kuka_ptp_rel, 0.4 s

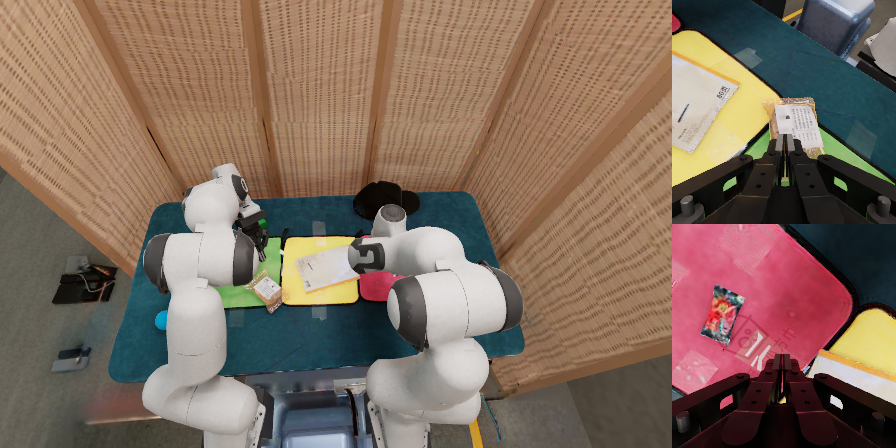R joints -14 2 17 -150 0 154 103, 446 -218 102, 4 2 -100, -59 81 -1, 1. L joints -16 31 20 -103 -25 88 106, 465 189 129, -64 -32 -70, -61 76 21, 1. Camera -98 -36 1208, 54 -3 -84, -3 -100 2

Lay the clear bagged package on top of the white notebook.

R: PTP_REL {A1 4.71, A2 -2.10, A3 3.58, A4 -3.51, A5 2.80, A6 3.92, A7 -10.09}
R: GRIP(0.1)
L: PTP_REL {A1 -1.31, A2 -4.04, A3 2.44, A4 -6.33, A5 -1.56, A6 6.33, A7 -11.66}
L: GRIP(0.4)
